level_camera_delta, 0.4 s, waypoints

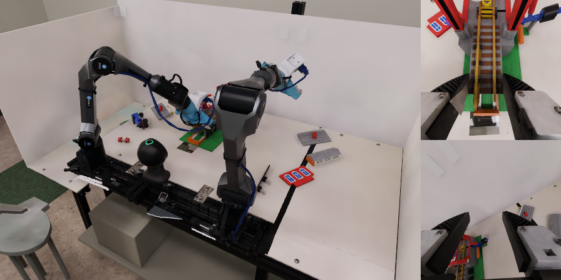R 271 434 984, 44 40 80, 67 45 -59, 70. L -36 647 1025, 31 81 49, 85 -1 -53, 61. Camera 840, 0 57 82, 100 0 0

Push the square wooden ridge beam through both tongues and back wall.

R508510494498504505524 L500500500500500500519
